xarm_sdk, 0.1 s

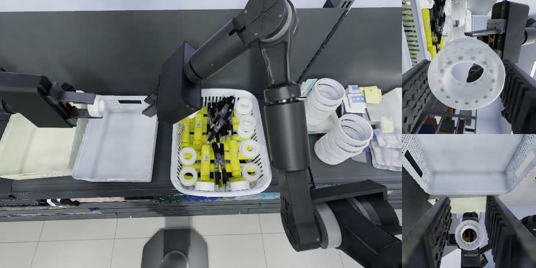R 505 -75 198, -1 70 -72, -100 1 2, 26. L 504 51 203, 1 -99 -11, 2 -11 99, 48. Camera 256 -177 554, 45 -3 -89, -3 -100 2
right.set_servo_cartesian([505.5, -74.8, 198.5, 178.3, 44.1, -91.7])
right.set_gripper_position(277)
left.set_servo_cartesian([504.0, 50.9, 203.1, 96.3, 1.1, 0.4])
left.set_gripper_position(512)

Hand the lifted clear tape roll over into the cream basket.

right.set_servo_cartesian([494.8, -121.1, 193.7, 178.0, 29.0, -93.4])
right.set_gripper_position(553)
left.set_servo_cartesian([511.7, 99.1, 202.1, 110.8, 1.0, 1.1])
left.set_gripper_position(387)
